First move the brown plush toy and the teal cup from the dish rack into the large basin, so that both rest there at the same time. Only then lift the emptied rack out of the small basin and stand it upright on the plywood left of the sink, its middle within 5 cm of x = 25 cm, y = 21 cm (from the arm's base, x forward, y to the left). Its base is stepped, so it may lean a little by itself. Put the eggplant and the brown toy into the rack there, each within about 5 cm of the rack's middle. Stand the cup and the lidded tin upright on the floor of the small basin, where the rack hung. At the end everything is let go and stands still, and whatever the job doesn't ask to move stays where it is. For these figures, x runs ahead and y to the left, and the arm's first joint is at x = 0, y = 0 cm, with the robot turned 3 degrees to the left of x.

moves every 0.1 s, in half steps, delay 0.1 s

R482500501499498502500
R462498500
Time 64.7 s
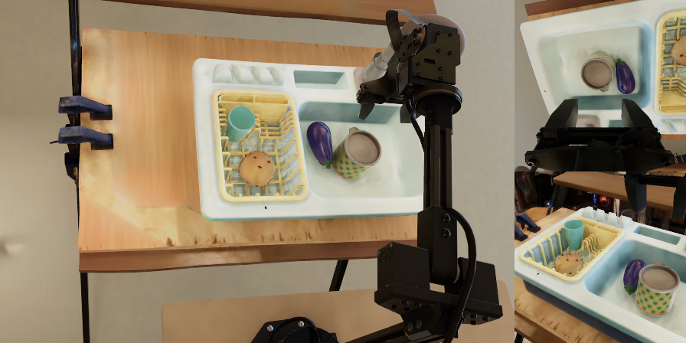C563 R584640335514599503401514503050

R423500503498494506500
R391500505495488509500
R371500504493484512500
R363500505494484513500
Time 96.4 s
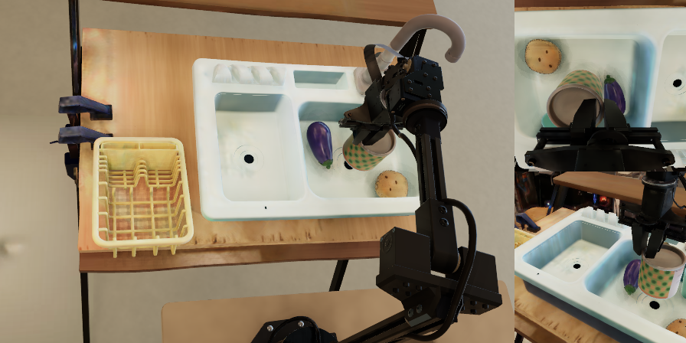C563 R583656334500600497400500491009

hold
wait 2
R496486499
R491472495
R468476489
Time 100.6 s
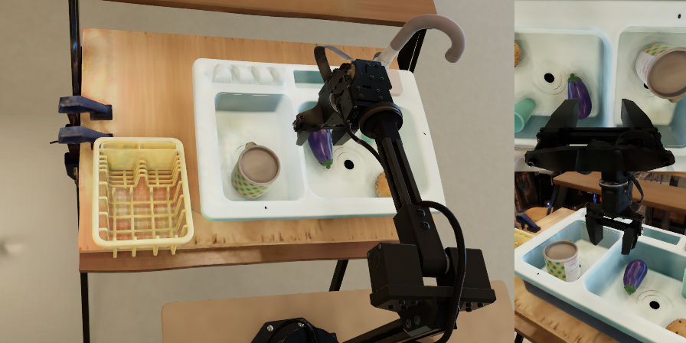C563 R567660333502600499401502489049

R611500553499506504500
R596502544499506504500
R582504538
R559502529
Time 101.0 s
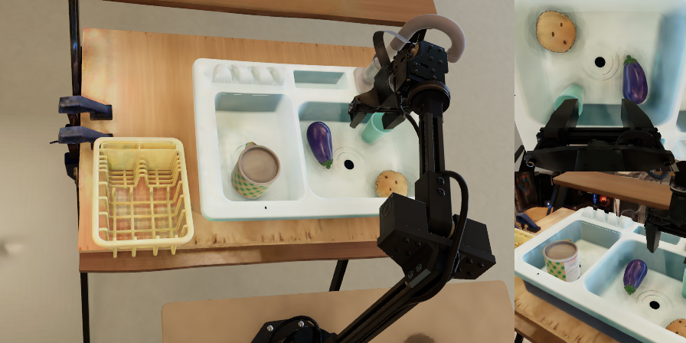C563 R591660344501600498400501491049

R545500524
R529512515
R518526512
R507528508
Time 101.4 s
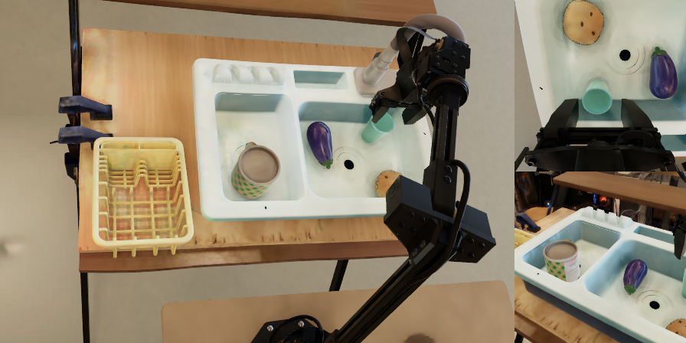C563 R600662347501600497400501492049

R501524506
R497510503
R497502500
hold
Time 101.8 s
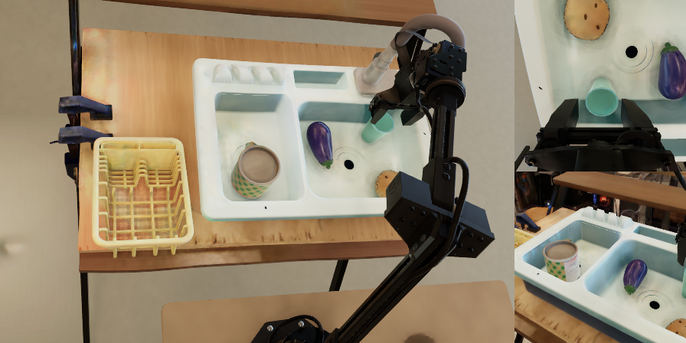C563 R601664349502600499400501493049

hold
hold
hold
hold
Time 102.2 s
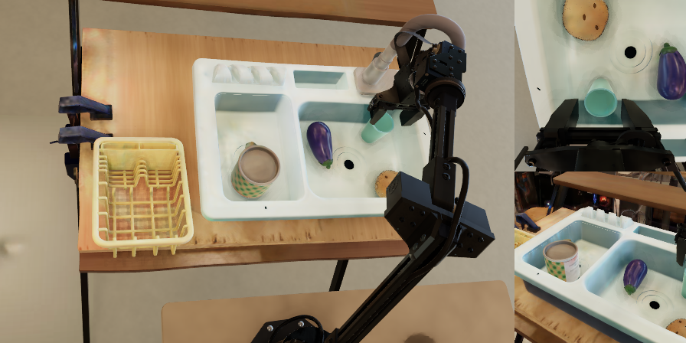C563 R600665349501600498400500492049

hold
hold
hold
R499516502
R497534503
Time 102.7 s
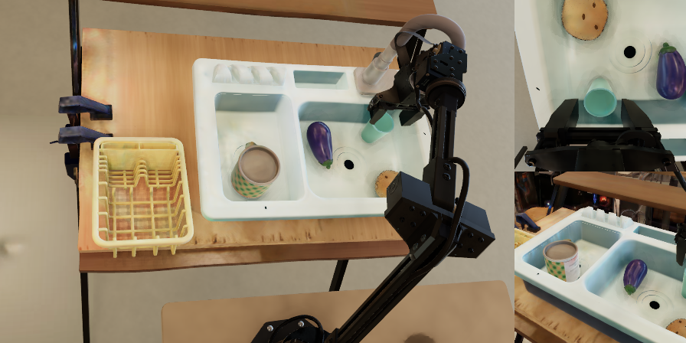C563 R600665349500600499400500492049

R498540499
R498534496
R498520499497498500460
R500508500497500500460
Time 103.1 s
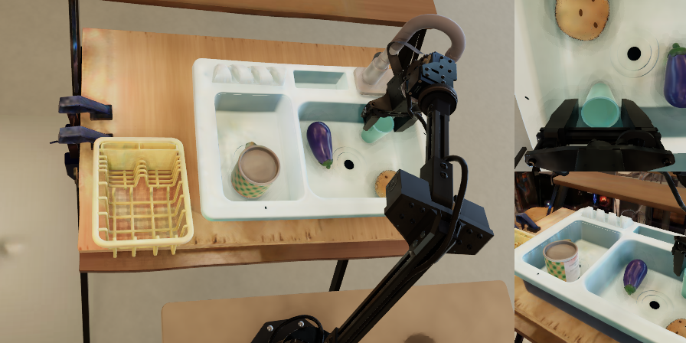C563 R600671349500600499400500492045

R500502500500500500461
R500504500500500500461
R500504500499500502461
R499484502
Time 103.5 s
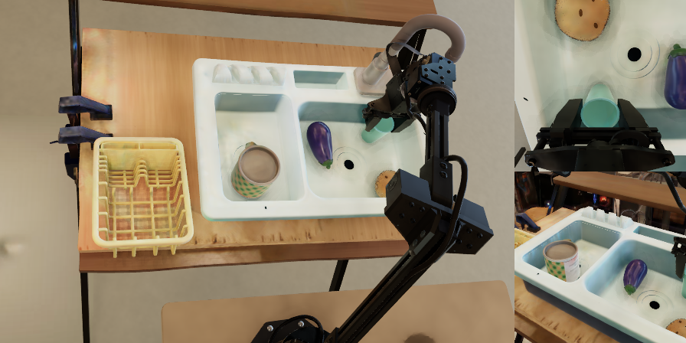C563 R600671349500600499400500492040

R499462502
R497442500500500500490
R498426506
R498438506505500497490
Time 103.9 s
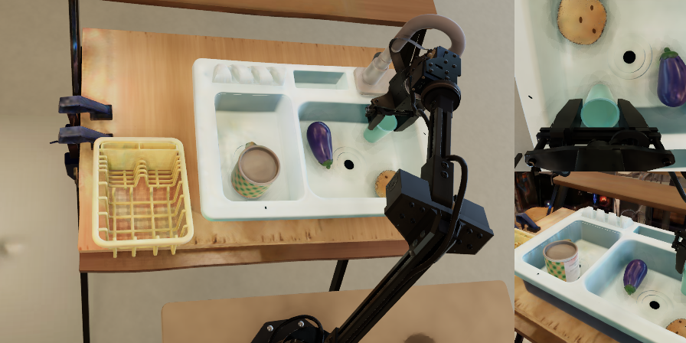C563 R600668348498600495400498492040

R498452506505500497490
R500472503
R500484503
R502488501
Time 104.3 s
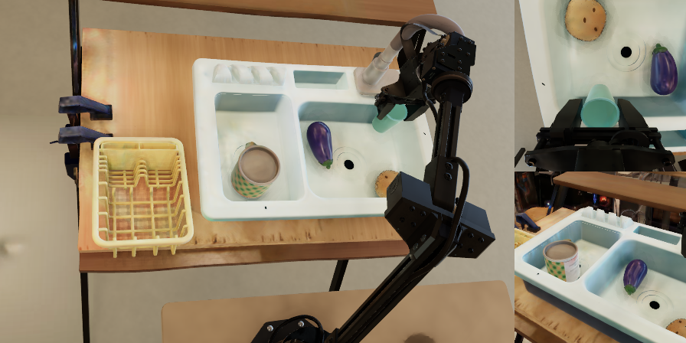C563 R600660349499600497400499492040

R502488501
R502490501
R499490502
R500492500
R502494501
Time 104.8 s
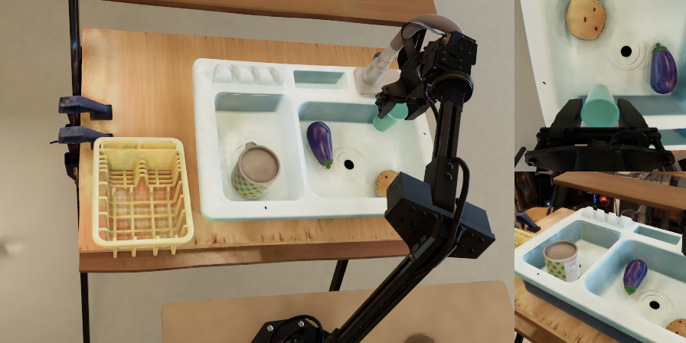C563 R600659349499600497400499492040

hold
hold
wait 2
R491484498
R484468497
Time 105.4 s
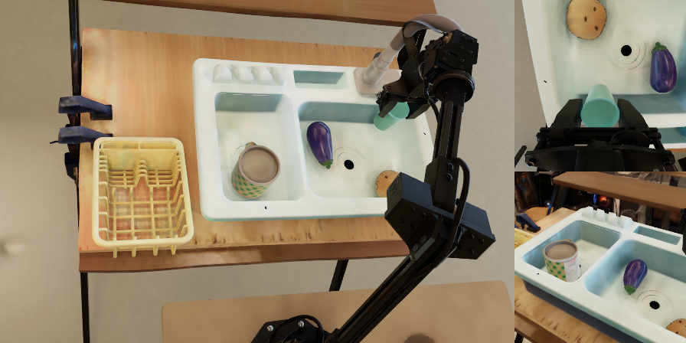C563 R600658349499600497400499492040

R454474496
R427488492
R392496485
R371506478498496499490
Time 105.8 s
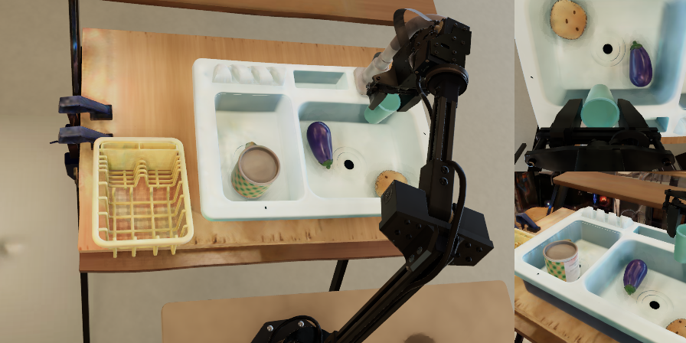C563 R593653348499600499400499493040

R362504477498494499490
R359502477500494497490
R374508478500494497490
R381514479500494497490
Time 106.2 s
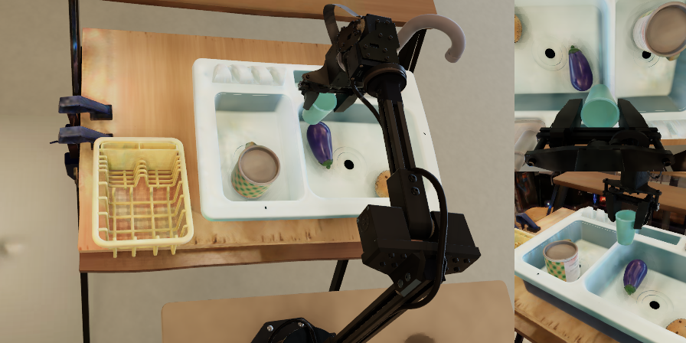C563 R564653344499600498400499493040

R410542481
R433568485500494497490
R466574488
R488568493
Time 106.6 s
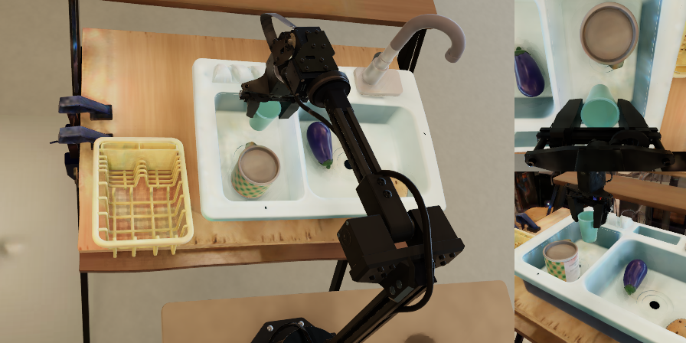C563 R547659342499600501400499490040

R499556494495500496490
R502544494495502496490
R504526495497502497514
R504516495497500497511
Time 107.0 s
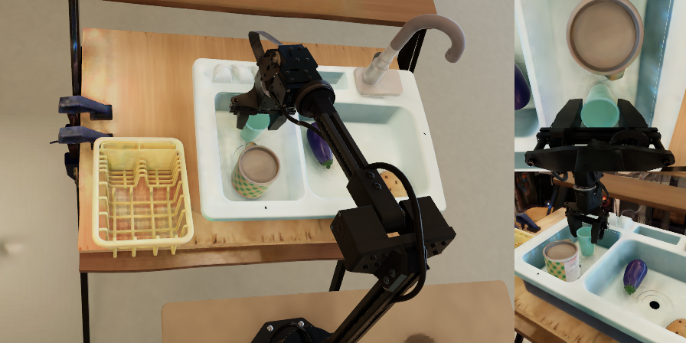C563 R546668341499600500400499490040

R504512498497500497509
R503510497
R503512497
R503510497
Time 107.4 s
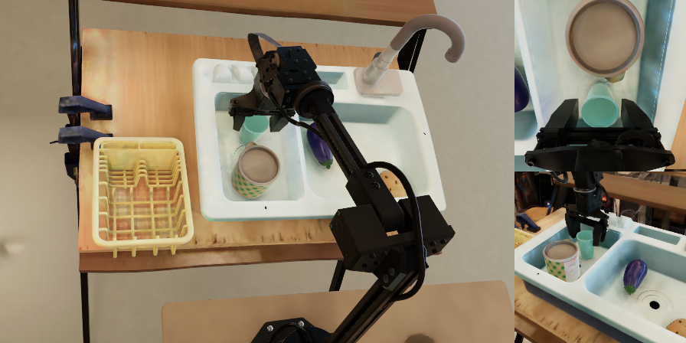C563 R546669341500600499400499490049

R503508497
R504506498
hold
hold
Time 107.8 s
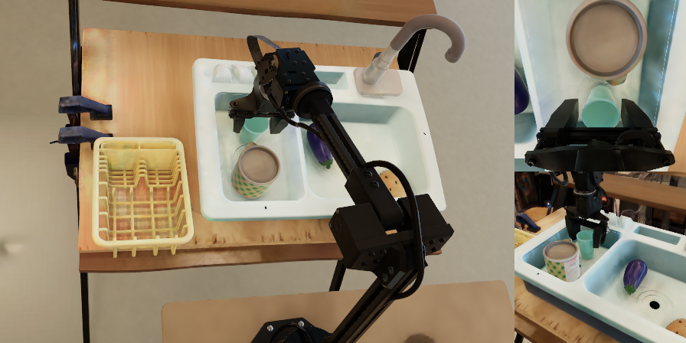C563 R546670341500600498401500490049

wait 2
R502482501
R502464501
R522452505502500504500
R539448509504500508500
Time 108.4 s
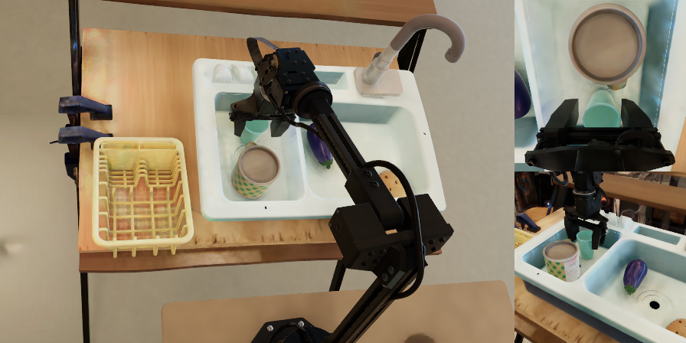C563 R546670339501600495401501490049

R571460511503496515500
R594480511500492523500
R603490509498496524500
R603490509499498520500
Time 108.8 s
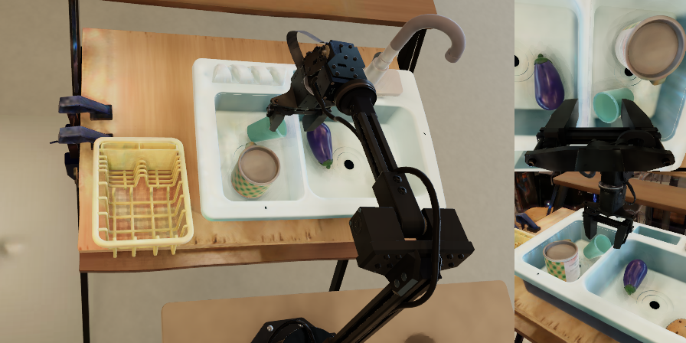C563 R561664341492599494402491484049

R585494506501496518500
R567498505501496518500
R540516504498500512500
R520532503
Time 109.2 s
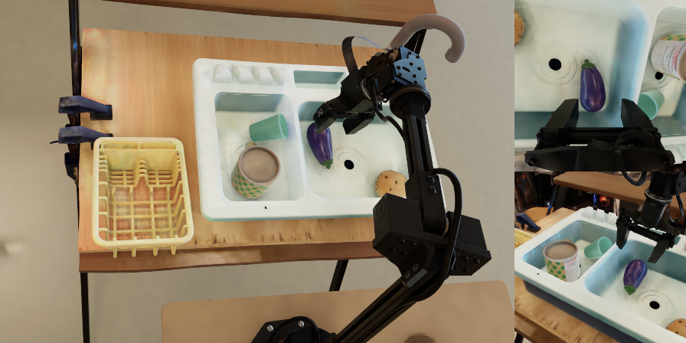C563 R577664341481598493404480481049

R502532501
R493522502
R493512499
R494502501
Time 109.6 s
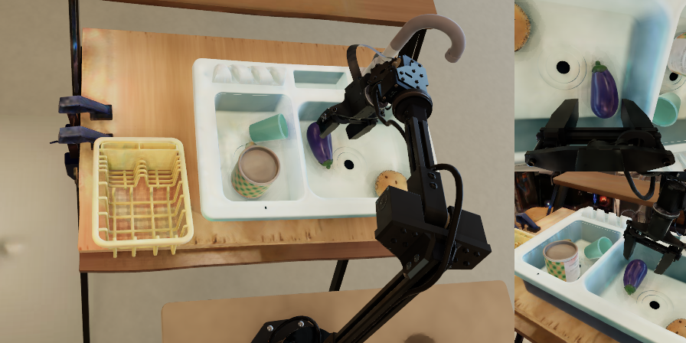C563 R579669342481598493404480482049

R494498501
R493498502
R496498502
R496498502
hold
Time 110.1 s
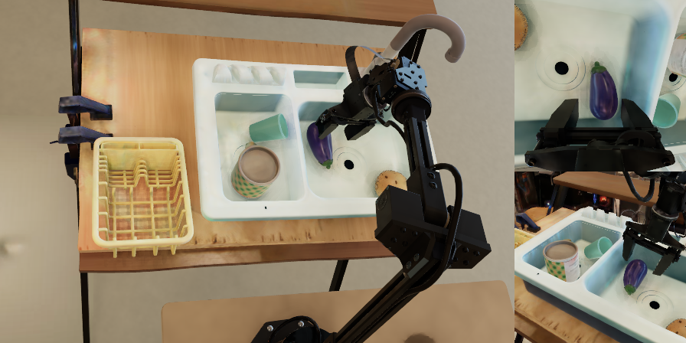C563 R578669342480598493404479482049

hold
hold
hold
R500482503
R502464504501498498500
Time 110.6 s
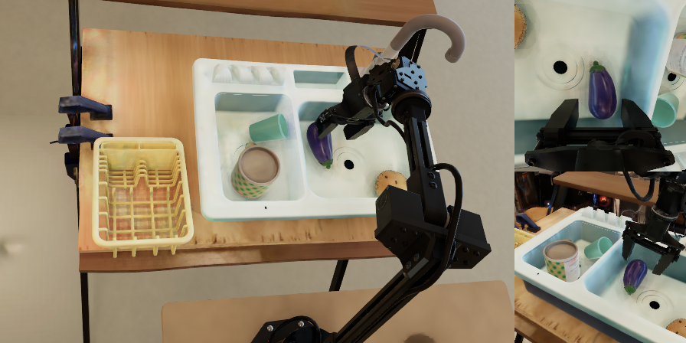C563 R578669342480598493404479481049

R503448505501512498500
R503440505500526497500
R493454502497546497500
R483474502493562499500
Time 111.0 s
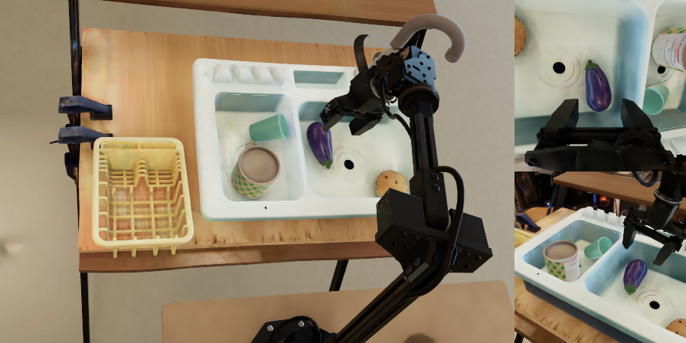C563 R578662342479597493403478494049

R468488498490570502500
R454492496489576501500
R450494496488578503500
R447496493486578504500
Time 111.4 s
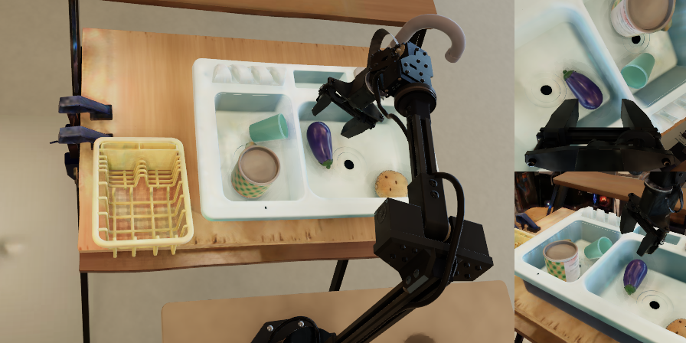C563 R571660342476597498415480548049

R449496493486578504500
R447496493486578504500
R449496493485572506500
R452496492487566507500
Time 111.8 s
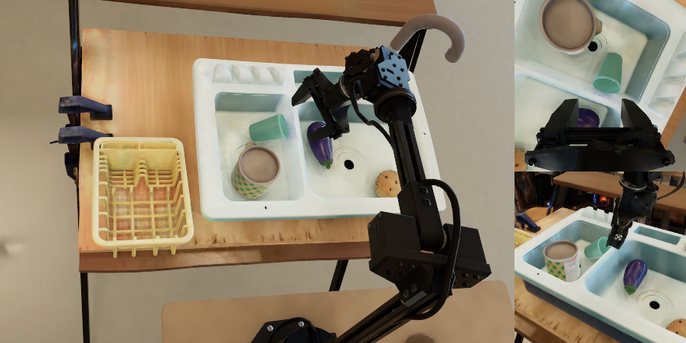C563 R561660341474596502457486589049

R465504495492544504500
R477512497496520502500
R487516500499510502500
R491520498
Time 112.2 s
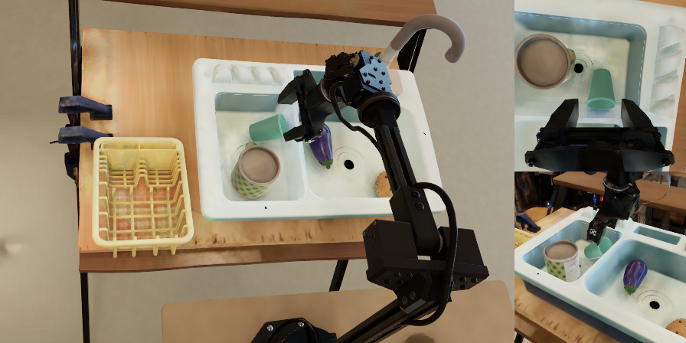C563 R555661341472596505483490598049

R494512498
R496504499
R496502499
hold
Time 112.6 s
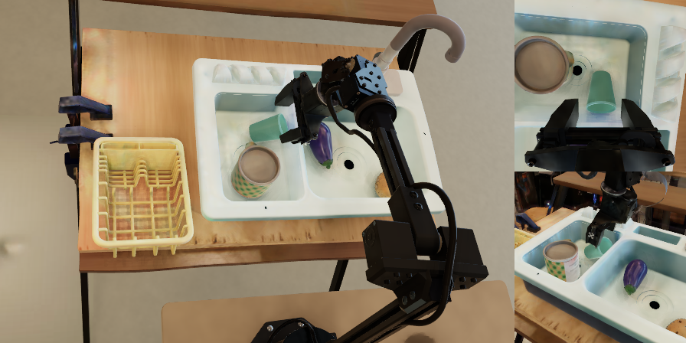C563 R554663341472596506484489598049

hold
hold
hold
hold
hold
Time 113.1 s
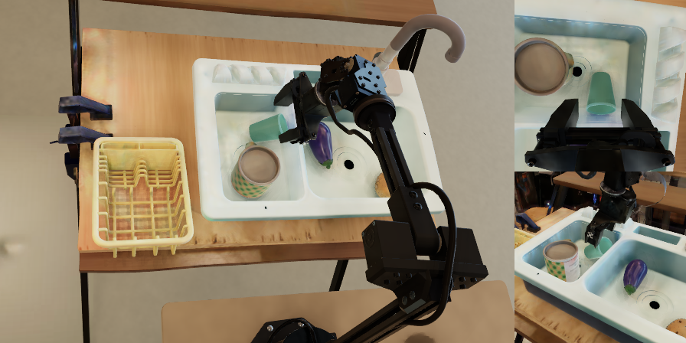C563 R554663341472596506485489598049

hold
R499518502
R495534503501498498500
R489544501
R486544499
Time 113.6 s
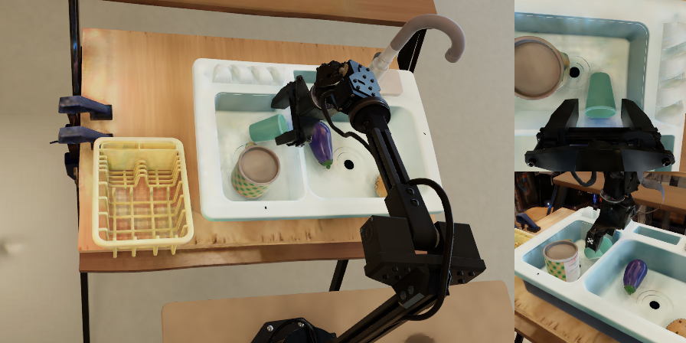C563 R554666342472596507486489598049

R487538497
R490530500
R494516501497496500460
R498506499500496500460
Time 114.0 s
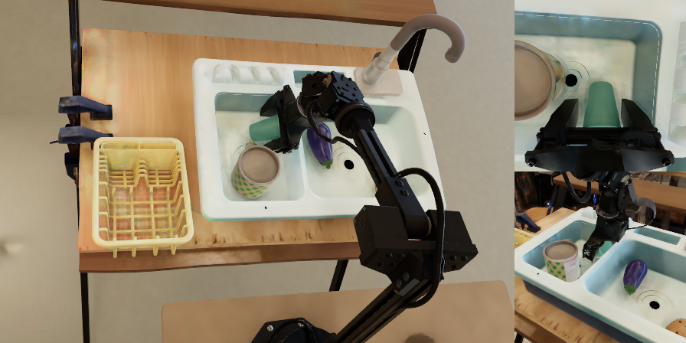C563 R551674342472596507486489598044

R500500500500498500461
R498502499500498500461
R498500499500498500461
R500482500
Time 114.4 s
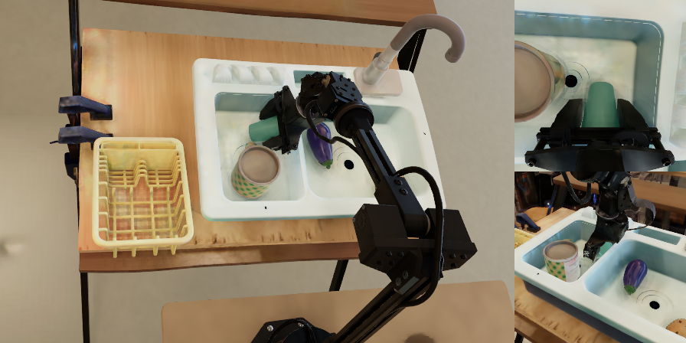C563 R551674342472596506486489598040

R498466499
R497446503
R499432507505500497490
R502438510510502498490
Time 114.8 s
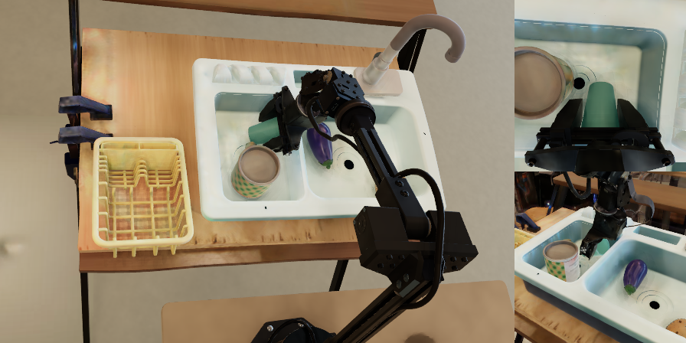C563 R550670340471596502485494599040

R503458505507500498490
R503476505
R505486507
R505488504
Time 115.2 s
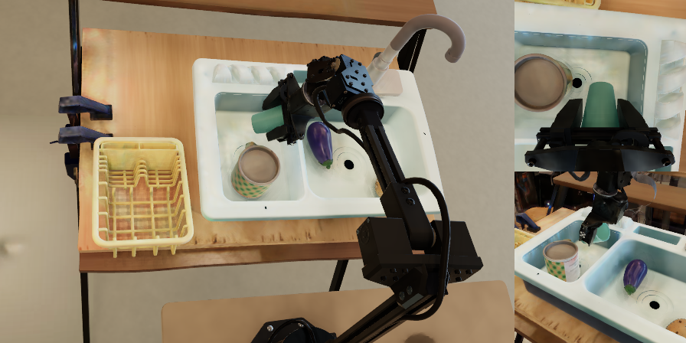C563 R550664341471596504485491598040

R505490504
R505490504
R505490504
R503492503
R503494503
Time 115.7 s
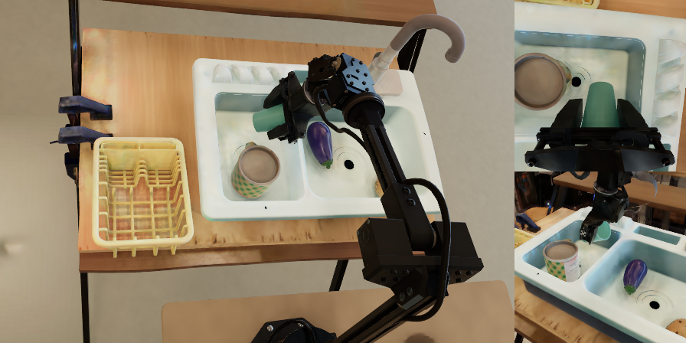C563 R550663341471596505485491598040

hold
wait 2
R496502502517478488490
R495502503535458479490
R486502502541442471490
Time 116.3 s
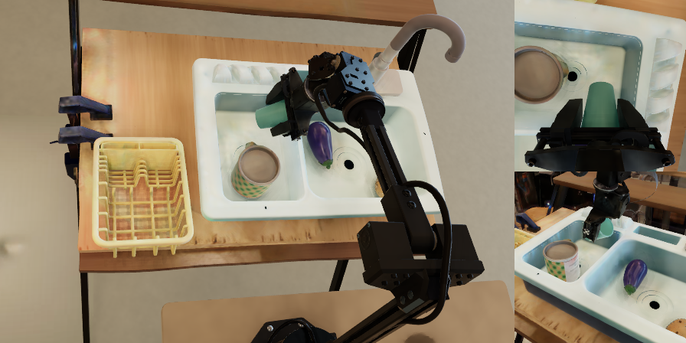C563 R551662343476596512476483596040

R485506496540438466490
R486508499538436462490
R487508497535438459490
R487508497534440455490
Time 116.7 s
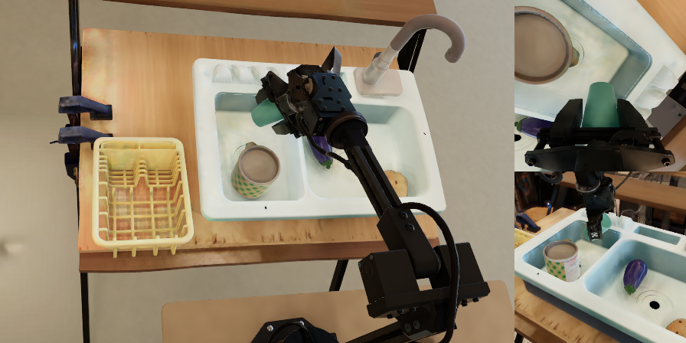C563 R550662344490595531438470573040

R488508496532440451490
R485510496529440444490
R485512496528440440490
R481532495513464467490
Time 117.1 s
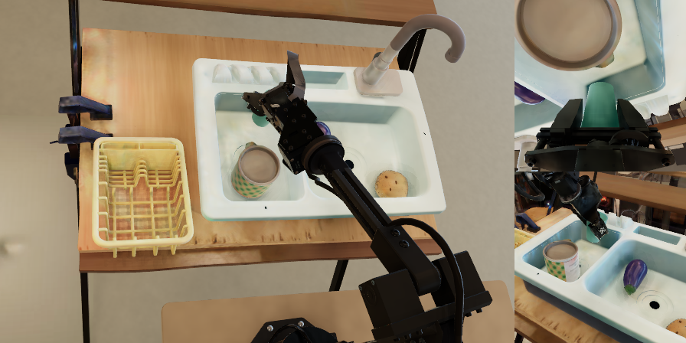C563 R549663345509583556404492527040

R481550492499488492490
R491550492
R496552492493498499490
R498542493
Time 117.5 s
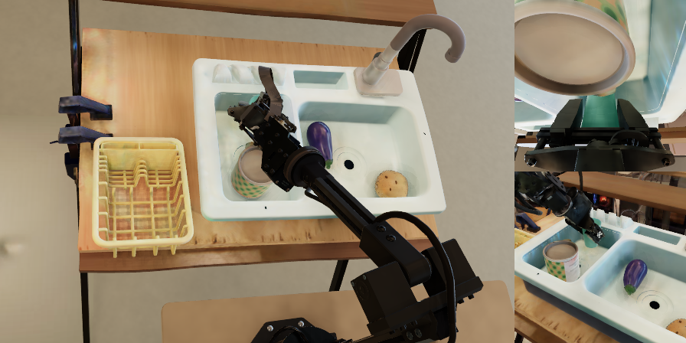C563 R546669345510579561401499517040

R501536493
R502526494497498497514
R502518494496498499511
R502514494496500499509
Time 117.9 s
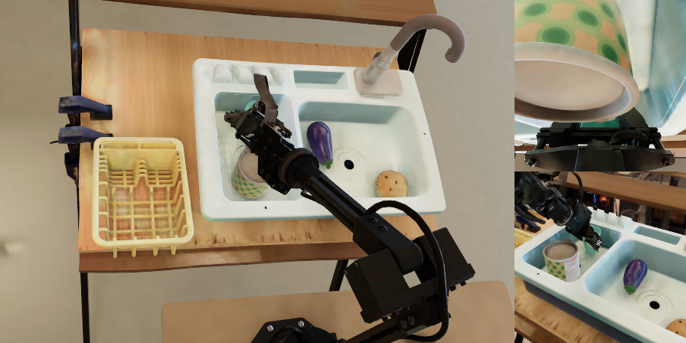C563 R546673345510579561401500517044

R501514493
R501512493
R502512494
R501510496
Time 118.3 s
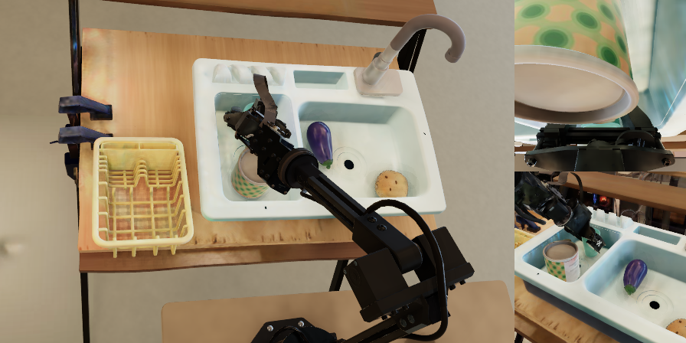C563 R546673345510579560401500516049

R501506496
hold
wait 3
R500484497
R501466496
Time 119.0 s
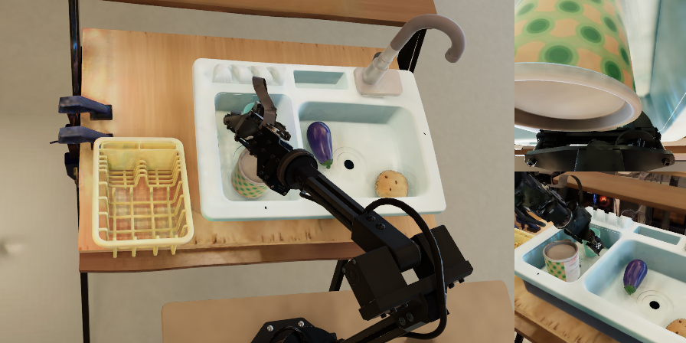C563 R546674344510580559401500516049

R500446497
R498426499505502504500
R507432501499500504500
R516440503493494505500
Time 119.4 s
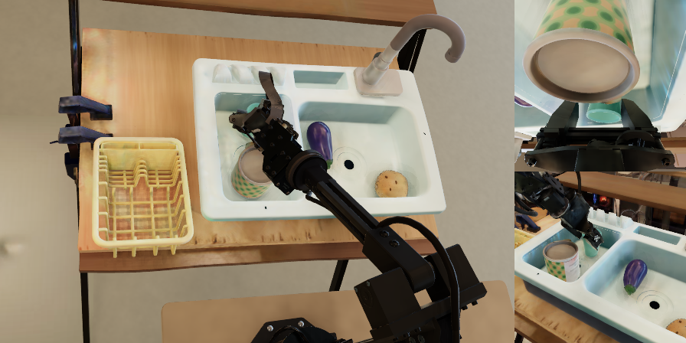C563 R547667341511582556401502516049

R547464505475486508500
R579482507458480510500
R602490510452480515500
R609492511449476518500
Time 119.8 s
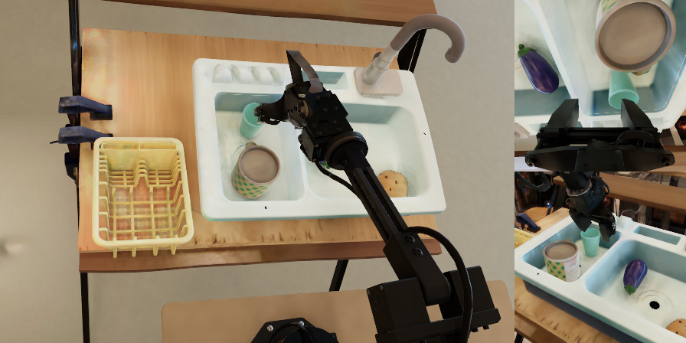C563 R554661341501592540400500501049

R595498510456482516500
R578502511469488513500
R556508507472484516500
R546512506472482516500
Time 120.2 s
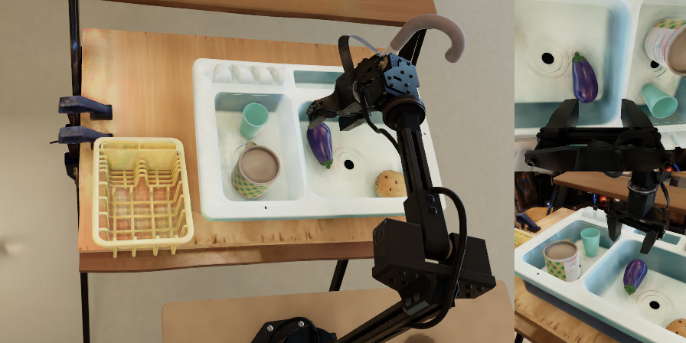C563 R572660341487599507402488486049

R532532505484492510500
R515550504
R500540500
R494528498
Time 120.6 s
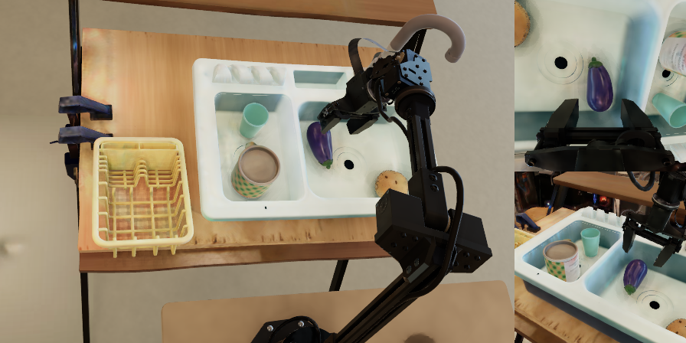C563 R578666342480598494404479481049

R497514500
R497506500
hold
hold
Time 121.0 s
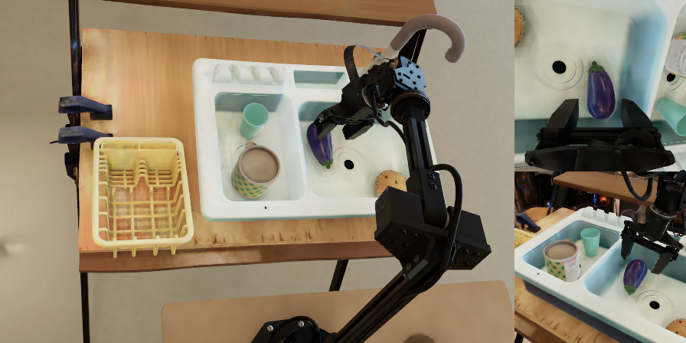C563 R578669342480598494404479481049

hold
hold
hold
hold
R493514502
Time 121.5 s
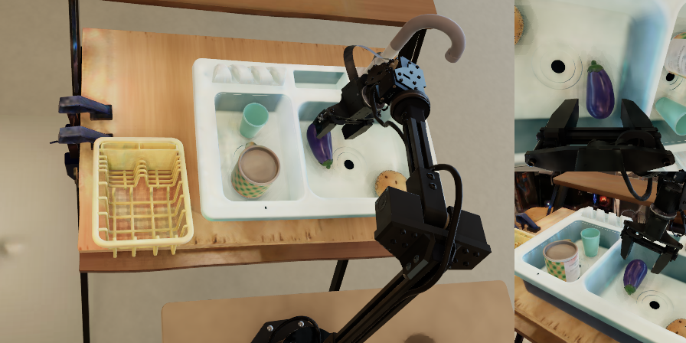C563 R577669342479598494404479481049

R489526501501498498500
R484538497
R483544496
R485534496
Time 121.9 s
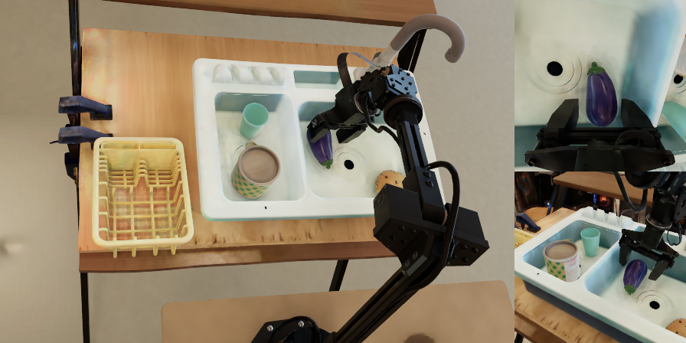C563 R577673342480598496404480481049

R488524496496498502500
R494510498499498502460
R497504500500498500460
R497500500500500500463
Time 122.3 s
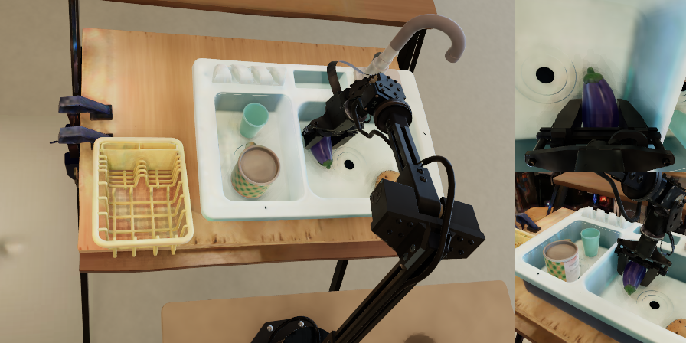C563 R575678341480598494404479480038

R497500500500500500463
R497500500500500500464
R503480503
R507462503
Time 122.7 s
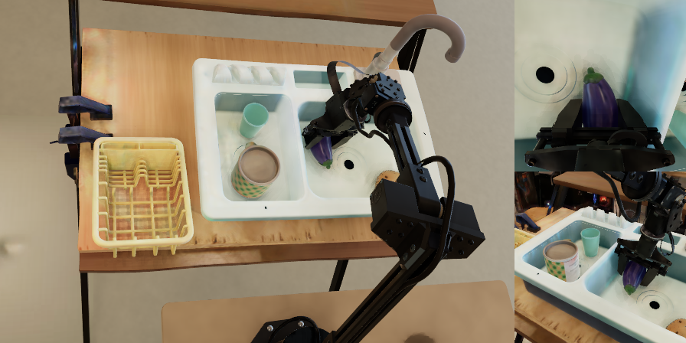C563 R575678341480598494404479480037

R513438506
R521424509505502497490
R520434511507502495490
R519454508505504497490
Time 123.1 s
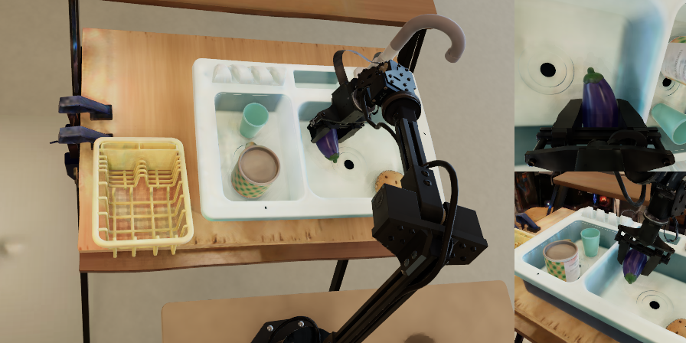C563 R575670341478597492405477479037

R515476504
R512486502
R509488502
R509488502
